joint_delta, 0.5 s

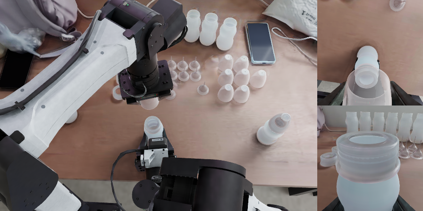R joints 80 125 25 84 72 13, 213 48 50, 99 13 -8, 13 -99 2, 45. L joints -34 98 94 -85 0 -49, 257 57 176, 2 -1 -100, 25 -97 2, 43. Camera -5 -1 704, 42 6 -91, 5 -100 -4

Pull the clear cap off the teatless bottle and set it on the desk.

R500500499499500500493 L577605360717495584492
